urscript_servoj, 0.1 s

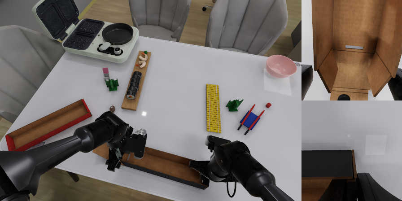R joints 27 98 -61 -2 55 32, 277 -154 40, 0 0 -100, -5 -100 0, 8. L joints -27 102 -64 -1 56 64, 290 143 50, 0 0 -100, -100 2 0, 82. Camera 105 -3 695, 54 12 -83, 22 -97 0
servoj([0.4693, 1.7147, -1.0658, -0.0356, 0.9646, 0.5559]) # right
rq_move(229) # right
servoj([-0.4774, 1.7787, -1.1154, -0.0242, 0.9715, 1.1159]) # left
rq_move(3) # left

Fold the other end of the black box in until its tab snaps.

servoj([0.4732, 1.7179, -1.0691, -0.0323, 0.9612, 0.5589]) # right
rq_move(255) # right
servoj([-0.4690, 1.7585, -1.0943, -0.0191, 0.9642, 1.1408]) # left
rq_move(1) # left
